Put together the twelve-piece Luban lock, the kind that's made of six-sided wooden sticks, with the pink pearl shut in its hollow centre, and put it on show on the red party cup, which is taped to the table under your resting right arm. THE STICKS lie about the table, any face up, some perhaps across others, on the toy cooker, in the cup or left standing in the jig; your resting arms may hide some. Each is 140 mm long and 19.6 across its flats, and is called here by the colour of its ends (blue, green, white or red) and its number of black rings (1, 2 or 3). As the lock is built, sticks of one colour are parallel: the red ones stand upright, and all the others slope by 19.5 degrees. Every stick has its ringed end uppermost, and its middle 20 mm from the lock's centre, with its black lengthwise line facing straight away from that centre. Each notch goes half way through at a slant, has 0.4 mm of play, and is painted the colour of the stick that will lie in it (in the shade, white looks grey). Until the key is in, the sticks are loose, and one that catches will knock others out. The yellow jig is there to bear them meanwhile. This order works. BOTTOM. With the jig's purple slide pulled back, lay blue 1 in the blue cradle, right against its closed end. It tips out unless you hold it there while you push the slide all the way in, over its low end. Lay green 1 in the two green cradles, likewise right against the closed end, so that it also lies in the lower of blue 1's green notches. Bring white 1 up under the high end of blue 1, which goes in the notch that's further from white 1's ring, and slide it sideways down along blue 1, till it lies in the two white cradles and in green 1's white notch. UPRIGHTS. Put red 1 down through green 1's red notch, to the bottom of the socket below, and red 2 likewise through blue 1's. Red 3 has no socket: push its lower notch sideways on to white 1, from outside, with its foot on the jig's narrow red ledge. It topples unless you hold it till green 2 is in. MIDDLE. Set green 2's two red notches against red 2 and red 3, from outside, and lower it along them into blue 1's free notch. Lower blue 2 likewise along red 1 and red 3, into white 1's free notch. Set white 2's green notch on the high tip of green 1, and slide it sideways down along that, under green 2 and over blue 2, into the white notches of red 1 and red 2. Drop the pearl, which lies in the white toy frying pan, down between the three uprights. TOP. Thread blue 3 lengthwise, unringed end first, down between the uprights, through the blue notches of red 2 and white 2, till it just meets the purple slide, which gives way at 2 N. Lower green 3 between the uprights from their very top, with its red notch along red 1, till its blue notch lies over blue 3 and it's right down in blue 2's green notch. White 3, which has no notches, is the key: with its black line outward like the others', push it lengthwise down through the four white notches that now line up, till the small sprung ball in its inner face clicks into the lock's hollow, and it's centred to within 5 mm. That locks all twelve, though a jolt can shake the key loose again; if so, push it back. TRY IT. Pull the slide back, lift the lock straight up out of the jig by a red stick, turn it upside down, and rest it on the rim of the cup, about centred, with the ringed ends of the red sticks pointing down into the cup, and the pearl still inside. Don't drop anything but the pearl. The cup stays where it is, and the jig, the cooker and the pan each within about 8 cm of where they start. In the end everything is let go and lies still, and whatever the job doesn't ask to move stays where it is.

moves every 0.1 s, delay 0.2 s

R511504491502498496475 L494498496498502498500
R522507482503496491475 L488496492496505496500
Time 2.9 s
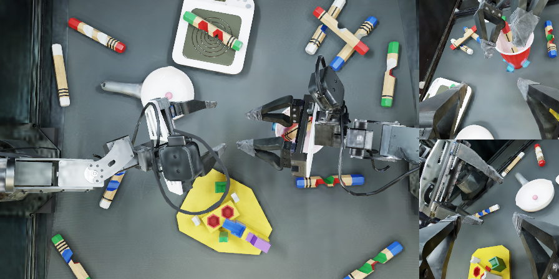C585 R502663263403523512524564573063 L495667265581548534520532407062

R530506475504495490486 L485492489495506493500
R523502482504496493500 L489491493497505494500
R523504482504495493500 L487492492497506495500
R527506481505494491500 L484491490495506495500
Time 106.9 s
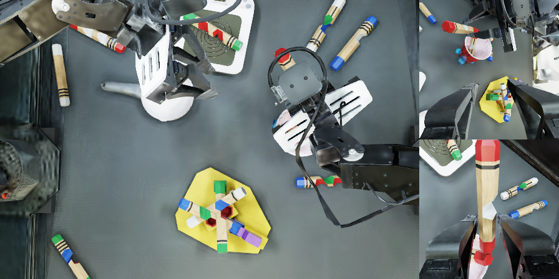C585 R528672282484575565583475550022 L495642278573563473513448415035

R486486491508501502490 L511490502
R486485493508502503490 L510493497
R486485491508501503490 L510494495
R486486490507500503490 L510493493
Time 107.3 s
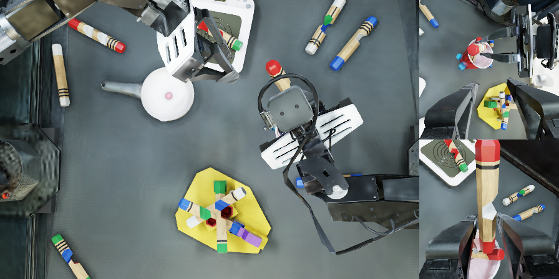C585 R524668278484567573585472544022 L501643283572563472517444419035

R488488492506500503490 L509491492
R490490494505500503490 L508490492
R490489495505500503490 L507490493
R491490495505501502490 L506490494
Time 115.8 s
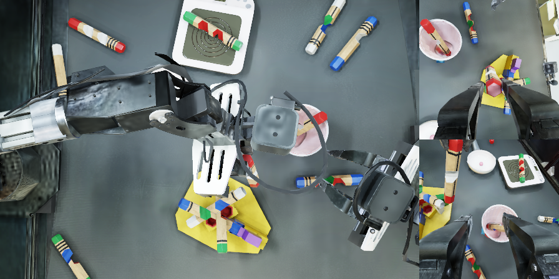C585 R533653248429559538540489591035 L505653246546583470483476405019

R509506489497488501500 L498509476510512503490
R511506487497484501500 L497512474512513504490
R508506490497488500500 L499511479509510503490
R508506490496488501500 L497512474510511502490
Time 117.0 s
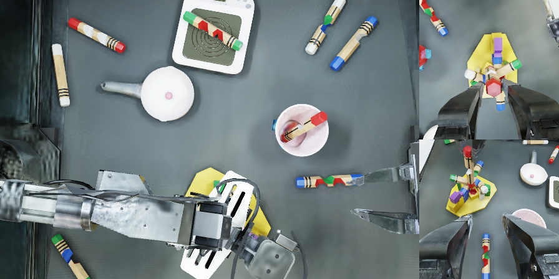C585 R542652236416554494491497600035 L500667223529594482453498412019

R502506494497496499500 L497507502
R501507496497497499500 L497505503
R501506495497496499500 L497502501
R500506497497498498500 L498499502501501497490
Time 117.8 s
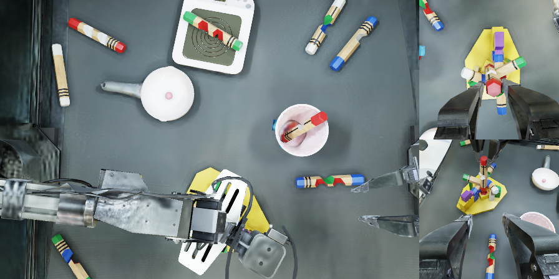C585 R544652233416552485482499598035 L498674223529594483453498412019

R498507500 L502497500
R498506500 L502497500
R499504500 L502497500
R499502500 L502497500
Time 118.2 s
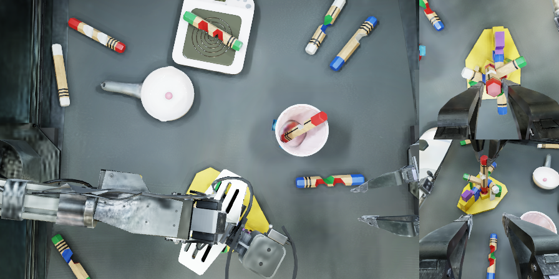C585 R544652233417553484482500598035 L498674224529594483453499412019

L502497500
L502496500
L502497501
L501498500
hold
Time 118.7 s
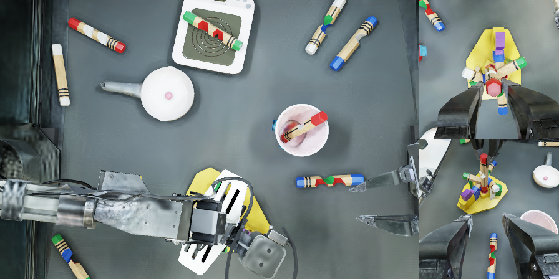C585 R544653233417553484482501598035 L498674224529594483453499412019

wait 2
L499502500
L498506500
L498505500
L496508500
L494510500
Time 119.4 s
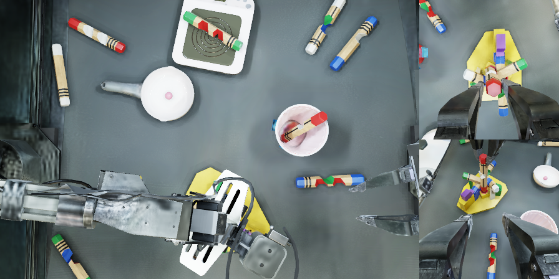C585 R544653233417553485482501598035 L499673223531594483453500412019

L494511499
L493512499500501500490
L494509500
L495506499
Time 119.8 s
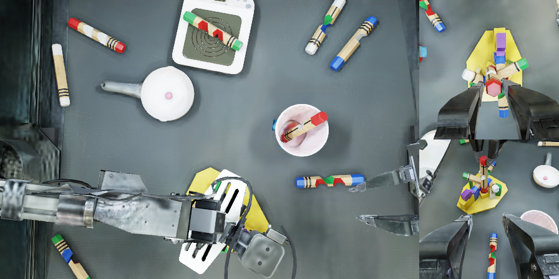C585 R544653233417553485482501598035 L498675224531594483453500411019

L496504499
L496505499
L496504499
L496504500
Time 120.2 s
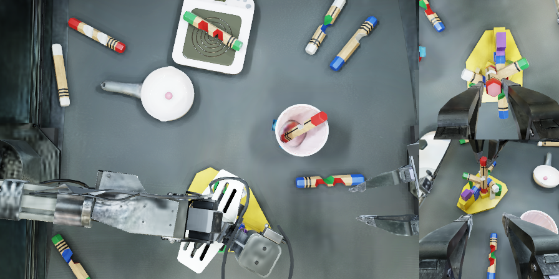C585 R544653233417553485482501598035 L498676223532593483454500411019

L497503500
L498502500
L499501500
hold
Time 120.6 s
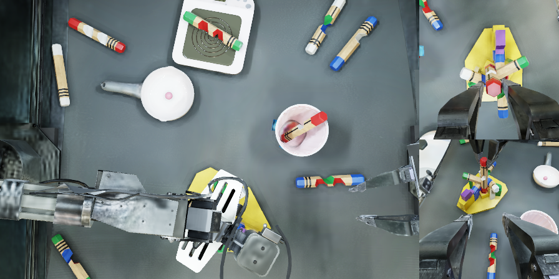C585 R544653233417553485482501598035 L497677223531594483453500412019

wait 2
L501501500
L500504500
L500506500
L500508500
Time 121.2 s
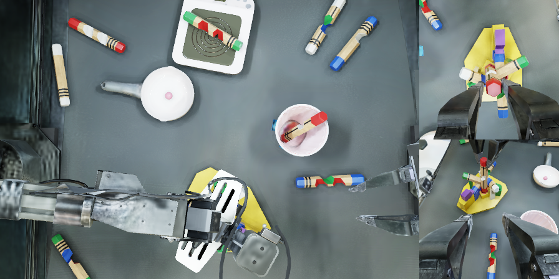C585 R544653233417553485482501598035 L497677223531594483453500412019

L500509500
L500509501
L500510501
L500510501
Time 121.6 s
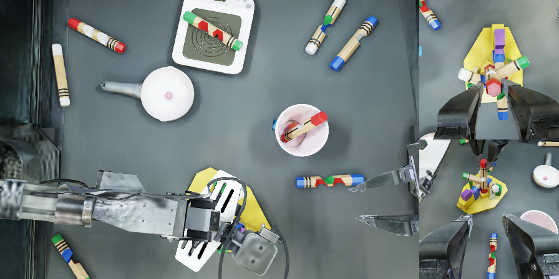C585 R544653233417553485482501598035 L497679223531593483453500412019

L500508500
L501507500
L501505500
L500506501
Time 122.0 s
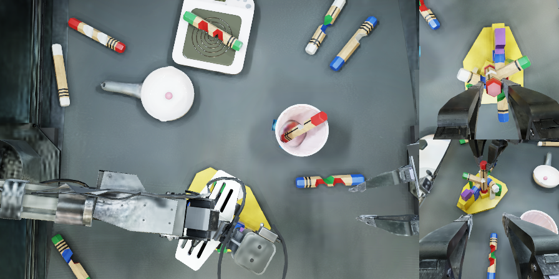C585 R544653233417553485482501598035 L497680223532593483453500412019

L501505501
L501505501
L501505501
L501504501
L500503501
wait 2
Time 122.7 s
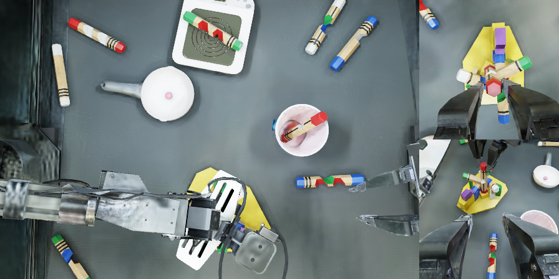C585 R544653233417553485482501598035 L497682223531594483453500412019

hold
L500500501500500501519
L500500501500500501519
L501499501500500501515
L501498500
L502497499
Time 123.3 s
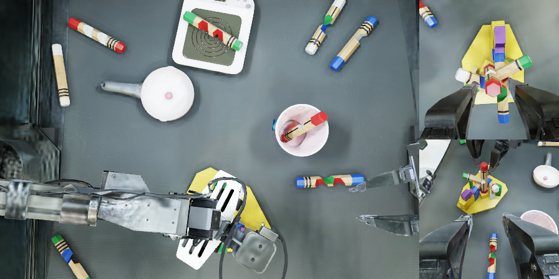C585 R544653233417553485482501598035 L496683223530594483452499412036

L502498499
L501498499
hold
hold
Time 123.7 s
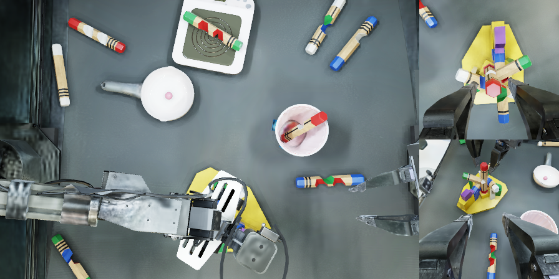C585 R544653233417553485482501598035 L497682223530594483452499412037

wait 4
L501494502500499499500
L503488506500497498500
L499479510500497498500
L494471511500497498500
L498468518500493495493
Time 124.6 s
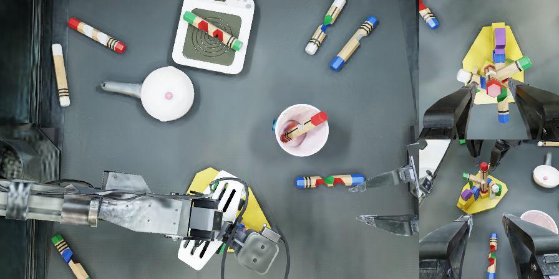C585 R544653233417553485482501598035 L497681223530594483453499412037

L503469521500489491493
L512479524500486488495
L517487526500484487500
L518496526501483487500
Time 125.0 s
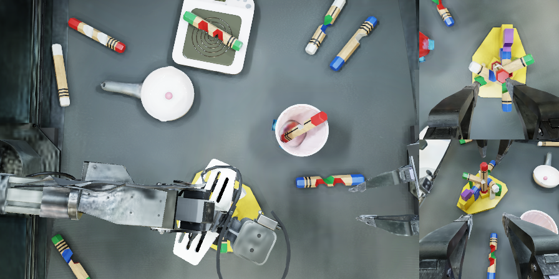C585 R544653233417553485482501598035 L498672229537592486461502408031

L518500525501483488500
L518501525501483488500
L518503526502484488500
L516505529503483490500
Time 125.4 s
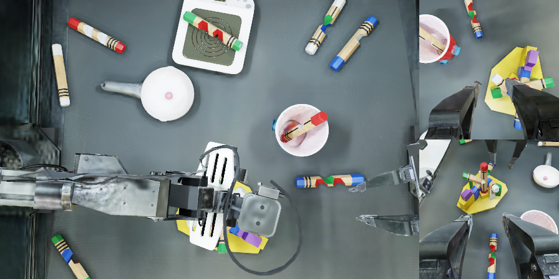C585 R544653233417553485482501598035 L505670237553585495481506402030

L515505530504482491500
L515506530505482491500
L516507530505484490500
L517506528504485489500
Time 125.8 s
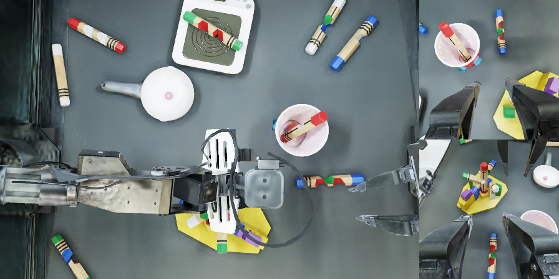C585 R544653233417553485482501598035 L512670246563577510505509401030

L518506526504486488500
L518508522503487488500
L517508519503489487500
L517510515503492488500
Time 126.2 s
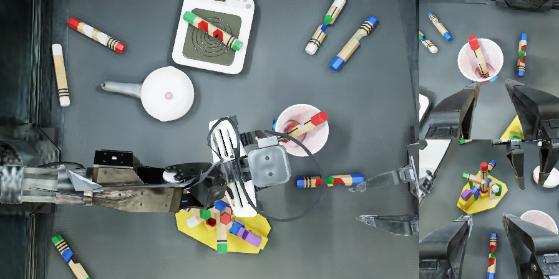C585 R544653233417553485482501598035 L519670254571566525527508404030

L516512513503493489500
L515517515503492490500
L514519518504491492500
L508516514504494496500
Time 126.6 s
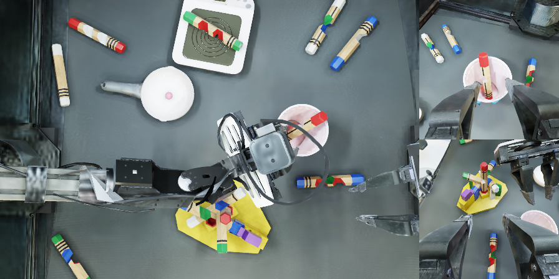C585 R544653233417553485482501598035 L526672260577554535541501409030

L508511513504496497500
L510506512503497497500
L510505513502497497500
L509503512502497497500
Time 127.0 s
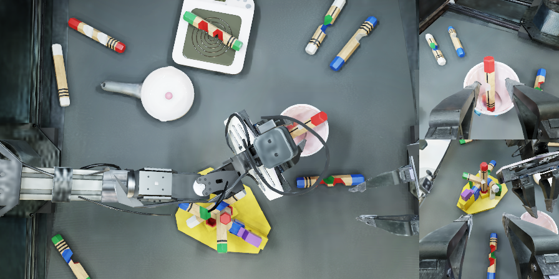C585 R544653233417553485482501598035 L530678263577548542548500412030

L508502509502497498500
L507501508502498498500
L505502509
L502501505
